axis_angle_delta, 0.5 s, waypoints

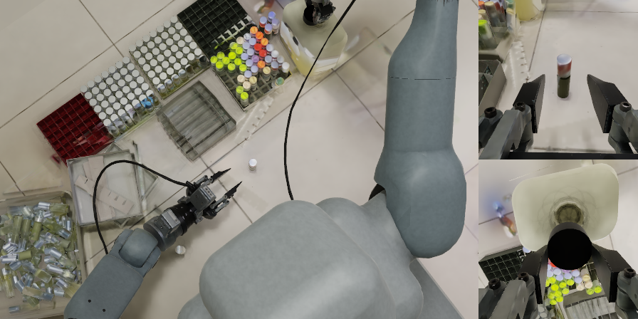R 432 -431 261, 1 0 -100, -97 25 -1, 39. L 259 -82 105, 6 -91 -40, -100 -7 0, 39. Camera 88 26 1659, 13 -9 -99, -60 -80 0

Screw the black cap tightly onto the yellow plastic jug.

right position: -0.5 -1.9 -2.1; rotation: -0.47 0.61 -0.64 0.3; gripper: 3.6
left position: 0.0 0.0 0.0; gripper: 4.0
